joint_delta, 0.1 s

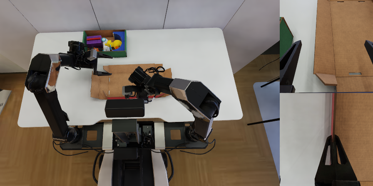R joints 53 111 -67 29 12 -38, 188 -27 42, 2 34 -94, 100 3 3, 2. L joints -8 122 -64 7 -71 63, 351 122 80, 2 -95 -31, -100 -1 -1, 95. Camera -48 -36 820, 31 0 -95, -1 -100 0

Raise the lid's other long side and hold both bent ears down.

R500500500500500500498 L513534529469495524501
